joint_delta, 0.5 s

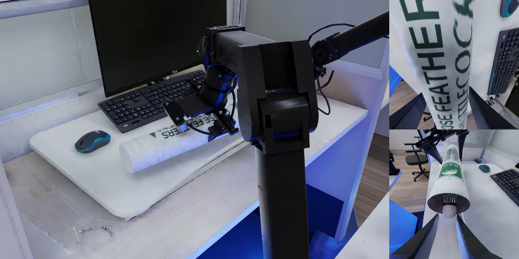R joints 4 95 62 -27 -61 -61, 350 -125 95, 17 88 -44, 99 -17 4, 33. L joints -33 107 100 -60 -10 -112, 388 79 108, 37 -9 -92, 91 -16 38, 67. Camera -117 614 516, 62 -62 -49, -71 -70 0

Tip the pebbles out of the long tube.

R530501496554528556499 L500500500500500499460
